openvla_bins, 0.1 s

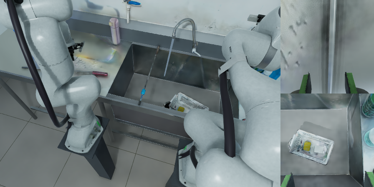R 445 -167 825, 14 12 98, 96 21 -16, 88. L -451 -207 1225, 0 63 78, -5 78 -62, 46. Camera 1313, 0 -58 -81

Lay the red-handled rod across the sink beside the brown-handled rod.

128 128 128 128 128 128 255 125 128 128 129 129 130 134
